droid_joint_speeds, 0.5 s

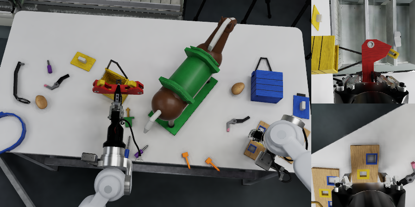R joints 28 15 -75 104 -30 25 -64, 454 -405 14, 22 -13 -97, 48 88 -1, 64. L joints 61 -76 2 -116 -89 -33 -16, 564 90 186, 100 0 9, -9 -3 100, 26. Camera 184 -41 1081, 35 1 -94, 4 -100 0

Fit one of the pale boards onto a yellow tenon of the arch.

[0.22, -0.16, 0.15, 0.17, 0.26, -0.01, -0.27, 0.74, 0.00, 0.00, 0.00, 0.00, 0.00, 0.00, 0.00, 1.00]
